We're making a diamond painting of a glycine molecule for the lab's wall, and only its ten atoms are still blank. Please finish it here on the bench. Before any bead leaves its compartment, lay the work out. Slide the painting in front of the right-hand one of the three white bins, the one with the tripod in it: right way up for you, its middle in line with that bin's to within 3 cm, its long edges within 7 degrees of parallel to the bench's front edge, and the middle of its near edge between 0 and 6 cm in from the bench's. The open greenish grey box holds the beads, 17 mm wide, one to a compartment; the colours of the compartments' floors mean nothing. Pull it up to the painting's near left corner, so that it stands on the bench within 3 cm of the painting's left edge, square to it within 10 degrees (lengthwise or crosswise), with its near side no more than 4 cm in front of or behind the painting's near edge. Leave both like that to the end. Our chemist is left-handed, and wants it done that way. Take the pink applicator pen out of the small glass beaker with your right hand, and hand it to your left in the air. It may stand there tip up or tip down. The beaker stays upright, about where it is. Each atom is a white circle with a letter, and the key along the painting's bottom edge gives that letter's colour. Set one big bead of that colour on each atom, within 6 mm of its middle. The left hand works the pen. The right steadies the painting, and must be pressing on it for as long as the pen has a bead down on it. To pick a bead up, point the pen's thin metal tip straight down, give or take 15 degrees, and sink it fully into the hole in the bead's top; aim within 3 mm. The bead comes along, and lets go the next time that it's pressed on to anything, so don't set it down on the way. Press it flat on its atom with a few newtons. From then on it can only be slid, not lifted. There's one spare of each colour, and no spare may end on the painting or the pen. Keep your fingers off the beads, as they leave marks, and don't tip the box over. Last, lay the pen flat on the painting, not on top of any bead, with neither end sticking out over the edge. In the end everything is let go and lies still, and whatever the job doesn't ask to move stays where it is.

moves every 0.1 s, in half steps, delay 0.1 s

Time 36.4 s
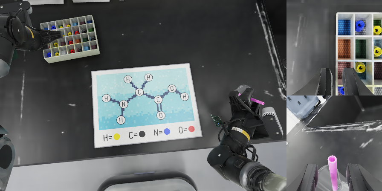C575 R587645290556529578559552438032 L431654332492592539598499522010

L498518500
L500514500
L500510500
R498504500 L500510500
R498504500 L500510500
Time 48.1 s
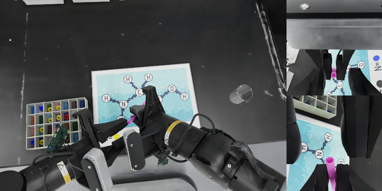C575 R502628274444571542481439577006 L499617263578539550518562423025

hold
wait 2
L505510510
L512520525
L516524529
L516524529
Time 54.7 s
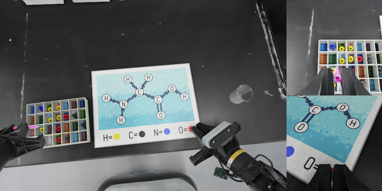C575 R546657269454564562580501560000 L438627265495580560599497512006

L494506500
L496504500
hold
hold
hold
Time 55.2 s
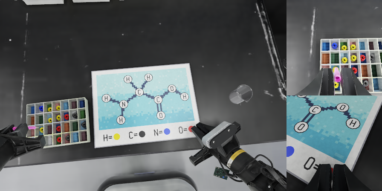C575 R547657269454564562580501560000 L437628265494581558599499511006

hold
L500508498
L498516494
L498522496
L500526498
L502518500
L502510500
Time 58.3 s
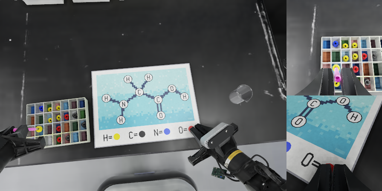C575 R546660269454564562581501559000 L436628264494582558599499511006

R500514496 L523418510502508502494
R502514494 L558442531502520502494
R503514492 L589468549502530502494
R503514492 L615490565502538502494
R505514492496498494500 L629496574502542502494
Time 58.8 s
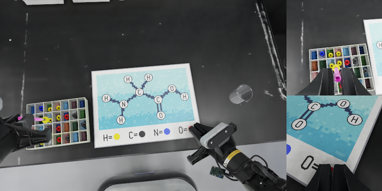C575 R546660270452561563581502559000 L447618270502582557600499499006

R505514492496498494500 L630504578506540500494
R503514492496498494500 L628514578508538501494
R505512492 L611524567508532499494
R505512492 L594526555510526499494
R505512492 L571518542510518499494
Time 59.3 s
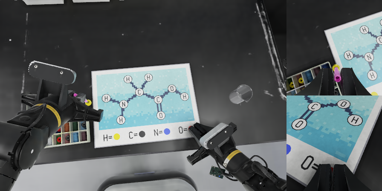C575 R546660270453561563580501560000 L471627284515583553597499474006

R505512492 L556506534510514497494
R505510492 L534488523510508497494
R504510494 L521472514510506497494
R504510494 L513464507510504497494
R504510494 L512462505510504497494
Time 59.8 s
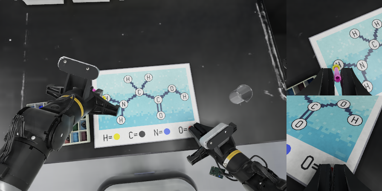C575 R546660270453561563580501559000 L478634289518583552595499468006

R504512494 L510464505510502499494
R504512494 L510464505510502499494
R504510494 L508468503510502499494
R505510492 L502476502508502499494
R505512492 L500486502
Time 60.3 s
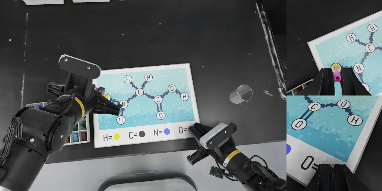C575 R546660270453561563580501559000 L479630289520582554594499467006

R504510494 L500494502
R505510492
R504510494
R504512494
R504510494 L498516500
R504510494 L496530498
R504510494 L496538496
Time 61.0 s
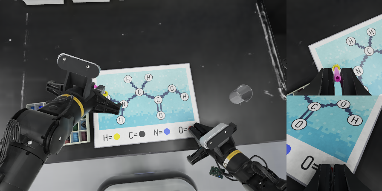C575 R546660270453561563580501559000 L480629290521580557594499467006

R504510494 L496540494
R504510494 L496538496
R504510494 L496538496494498502494
R504510494 L495542490490498501494
R504510494 L495548486488498503494
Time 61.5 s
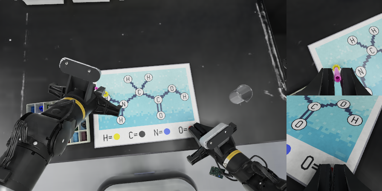C575 R546660270453561563580501559000 L479633290520579557594500466006

R504510494 L494550479484498505494
R504510494 L492550475484498505494
R504510494 L492550473482500505494
R504510494 L490556467477500506494
R504510494 L494542475484500505494
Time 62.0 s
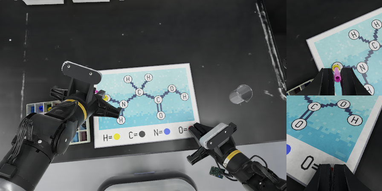C575 R546660270453561563580501559000 L479637289519581555594500467006

R504510494 L495532484488500503494
R504510494 L497524488492500501494
R504510494 L498514494496500500494
R504510494 L500506498498500500494
R504510494 L500496502502500498494
R504510494 L500486502
R504510494 L500474500
R504510494 L500462498
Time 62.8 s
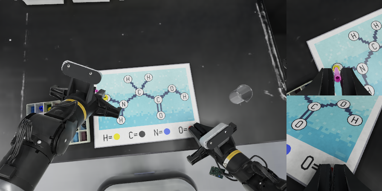C575 R546660270453561563580501559000 L479635290520580556594500466006

R504510494 L498458496
R504510494 L483454487496494500494
R504510494 L467454479494490500494
R504510494 L431472463494480500494
R504510494 L400490450494472500494
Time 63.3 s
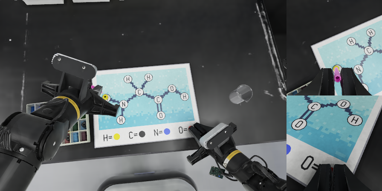C575 R546660270453561563580501559000 L477625288519579558595500468006

R504510494 L374508438494464502494
R504510494 L365520429490462501494
R504510494 L373526432490464501494
R504510494 L384532437490466499494
R504510494 L408542449490472499494
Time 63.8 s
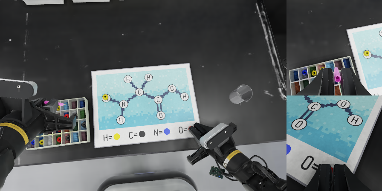C575 R546660270453561563580501559000 L453621277505578562600499492006

R504510494 L427548458490478499494
R504510494 L460540475492488499494
R504510494 L481530487492494499494
R504510494 L494524494492498499494
R504510494 L498524496492498499494
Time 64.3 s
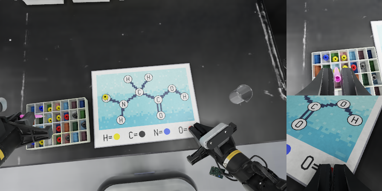C575 R546660270453561563580501559000 L442624271498579561600500504006

R504510494 L498524496492498497494
R504510494 L498524496492498497494
R504510494 L498522496494498500494
R504510494 L500518498
R504510494 L500512500
R504510494 L498506500
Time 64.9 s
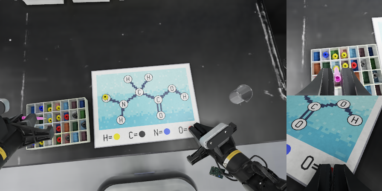C575 R546660270453561563580501559000 L442627271498580559600500504006

R504510494
R504510494
R504510494
R504510494 L500508500
R504510494 L502518502500502500494
R504510494 L502524502
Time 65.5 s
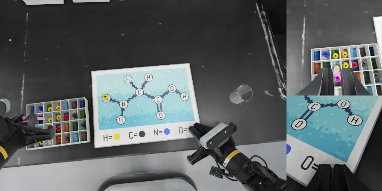C575 R546660270453561563580501559000 L441628271497581559600500504006

R504510494 L502528502
R504510494 L502526502
R504510494 L502524502
R504510494 L502526498496500498494
R504510494 L502530494494500498494
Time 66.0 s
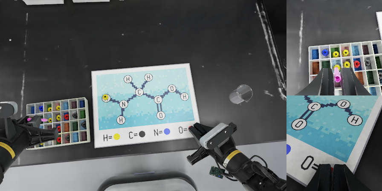C575 R546660270453561563580501559000 L441634271497581559600500504006

R504510494 L503526492492500497494
R504510494 L503522490492502499494
R504510494 L503518490492502499494
R504510494 L502510494496500500494
R504510494 L502504500498500498494
R504510494 L501496508502500498494
R504510494 L502484506
R504510494 L502472506
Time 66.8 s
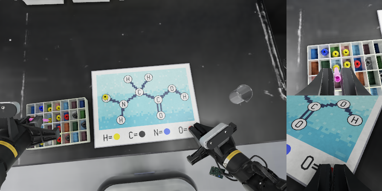C575 R546660270453561563580501559000 L441635271498581558600500504006

R504510494 L502456504
R504510494 L502444502
R504510494 L504432500
R504510494 L504426498
R504510494 L516422497502504498494
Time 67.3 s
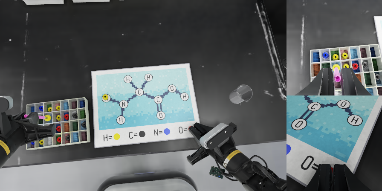C575 R546660270453561563580501559000 L441628272498581558600500504006

R504510494 L528420496502510500494
R504510494 L571444495502524500494
R504510494 L609470494500536500494
R504510494 L641488495500546498494
R504510494 L655494496500550498494
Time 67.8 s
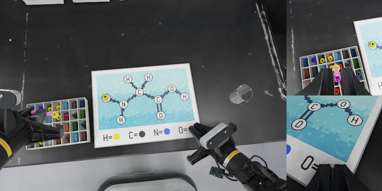C575 R546660270453561563580501559000 L453618272505581558599501490006

R504510494 L655514498500550498494
R504510494 L650530502502548496494
R504510494 L628542504504538496494
R504510494 L606550502504532496494
R504510494 L578546498502522498494
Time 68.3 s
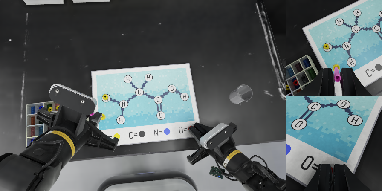C575 R546660270453561563580501559000 L481625272523581553591500459006

R504510494 L560536497502518498494
R504510494 L536514497502510496494
R504510494 L520500498502506496494
R504510494 L512492497
R504510494 L510492497
